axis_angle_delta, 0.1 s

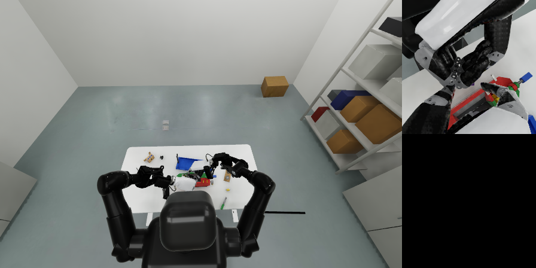R 343 -18 207, -52 38 -76, 52 85 7, 33, tips 0 122 194, 0 174 211, -15 121 160, -37 126 155, -59 132 151. L 323 -3 178, 44 -22 -87, -53 -85 -5, 16, tips 6 109 200, 7 161 212, 18 115 159, 40 119 155, 62 123 151. Camera -51 -45 1141, 63 -3 -77, -3 -100 2

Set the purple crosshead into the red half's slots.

right position: -1.1 0.4 -1.6; rotation: -0.07 0.97 -0.24 0.8; gripper: 3.7; thumb: 0.0 0.1 0.0; index: 0.0 -0.1 0.0
left rotation: 0.18 -0.67 -0.72 0.1; gripper: 0.0
